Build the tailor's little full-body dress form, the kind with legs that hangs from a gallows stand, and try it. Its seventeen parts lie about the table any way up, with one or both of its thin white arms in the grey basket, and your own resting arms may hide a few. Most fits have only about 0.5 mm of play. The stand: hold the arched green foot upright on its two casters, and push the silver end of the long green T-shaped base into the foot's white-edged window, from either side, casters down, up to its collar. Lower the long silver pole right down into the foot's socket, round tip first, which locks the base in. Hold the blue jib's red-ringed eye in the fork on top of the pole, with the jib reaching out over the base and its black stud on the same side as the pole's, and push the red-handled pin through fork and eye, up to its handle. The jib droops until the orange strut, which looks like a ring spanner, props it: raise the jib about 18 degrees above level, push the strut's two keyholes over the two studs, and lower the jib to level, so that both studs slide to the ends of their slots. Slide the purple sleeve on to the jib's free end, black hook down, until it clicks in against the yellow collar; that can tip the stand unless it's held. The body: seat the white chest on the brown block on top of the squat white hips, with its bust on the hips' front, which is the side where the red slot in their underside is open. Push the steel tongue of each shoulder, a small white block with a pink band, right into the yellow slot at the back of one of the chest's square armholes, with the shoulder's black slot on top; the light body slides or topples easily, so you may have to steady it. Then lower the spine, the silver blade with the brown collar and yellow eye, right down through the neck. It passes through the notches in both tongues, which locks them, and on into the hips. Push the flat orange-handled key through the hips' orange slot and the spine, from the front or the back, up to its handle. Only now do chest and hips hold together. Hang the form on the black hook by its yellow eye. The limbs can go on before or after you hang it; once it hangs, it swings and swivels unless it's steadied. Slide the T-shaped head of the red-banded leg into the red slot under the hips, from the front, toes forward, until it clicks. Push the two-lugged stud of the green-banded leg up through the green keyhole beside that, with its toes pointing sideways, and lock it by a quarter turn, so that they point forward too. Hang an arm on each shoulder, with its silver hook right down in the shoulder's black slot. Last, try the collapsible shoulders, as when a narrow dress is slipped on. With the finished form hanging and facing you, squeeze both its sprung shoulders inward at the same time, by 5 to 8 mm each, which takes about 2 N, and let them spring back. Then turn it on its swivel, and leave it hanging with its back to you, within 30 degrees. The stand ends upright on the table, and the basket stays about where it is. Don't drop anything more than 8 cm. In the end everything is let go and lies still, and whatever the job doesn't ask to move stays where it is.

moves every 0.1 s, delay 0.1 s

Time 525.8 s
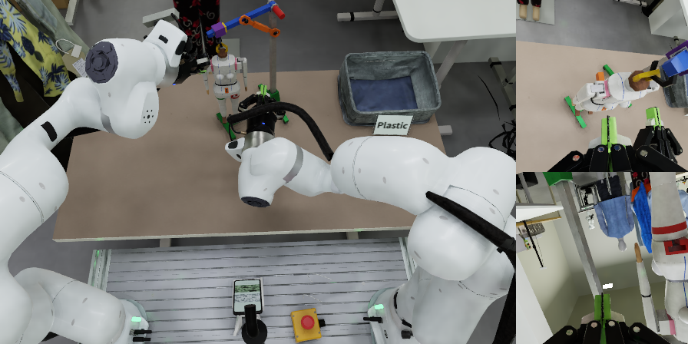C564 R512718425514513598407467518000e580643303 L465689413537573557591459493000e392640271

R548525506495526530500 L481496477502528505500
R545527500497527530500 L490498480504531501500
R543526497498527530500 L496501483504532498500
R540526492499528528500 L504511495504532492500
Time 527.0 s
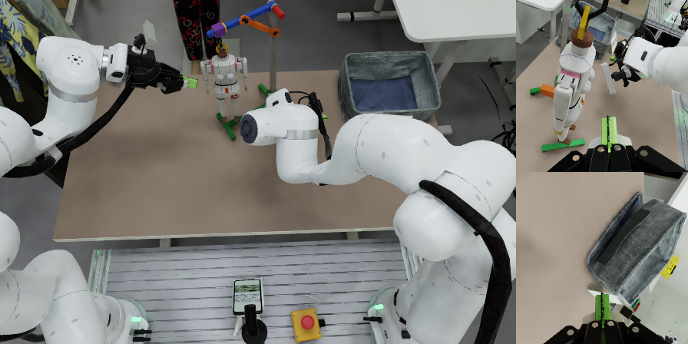C564 R552748415562563547533425558000e579645308 L464699412593536509522467408000e388642296

R508514487500520511500 L491505525515506484500
R504514487501519510500 L492505523515504485500
R501511487502515508500 L499494513512504489500
R502513485500521510500 L488505519512501489500e539516530
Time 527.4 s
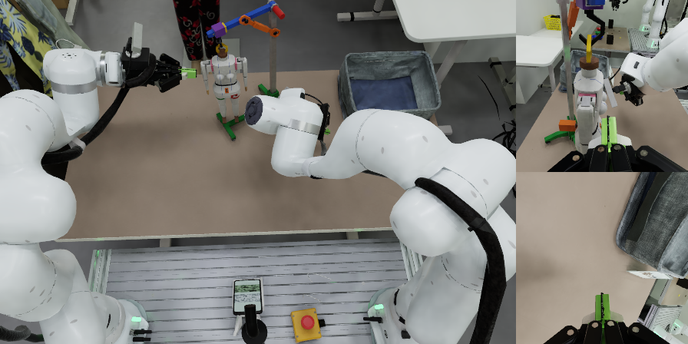C564 R555754408561574527561433543000e579645310 L459701422599512507509487401000e403645308

R498517478502532515500 L494501519516500487500
R495519474500537516500 L504500514509500491500
R491517475500537515500 L515505506502501498500
R484513476499538514500 L516495501
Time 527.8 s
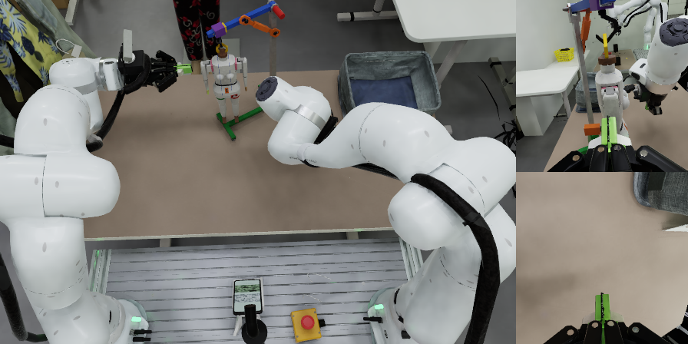C564 R553761397550587499587450501000e579646312 L461702427600499508508501400000e413650317

R481511478498538513500 L503498501
R476507481496538511500 L495503500
R473505483495538511500 L499501499
R469499488494539510500 L502502499
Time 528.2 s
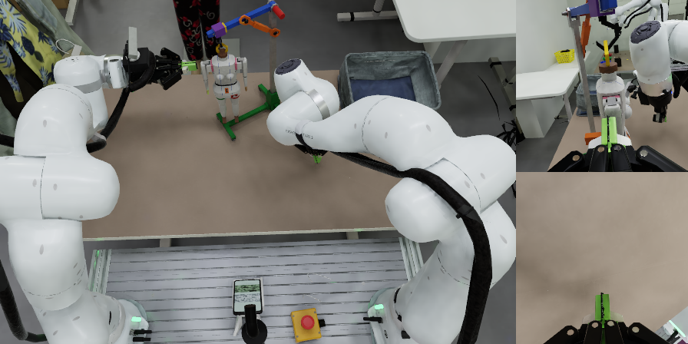C564 R543765388524593472580465452000e580647314 L461701428600499509509501400000e413650317

R468496490493539510500 L501502499
R465491494490538509500
R463488498489537509500
R463482505487537509500e505504511
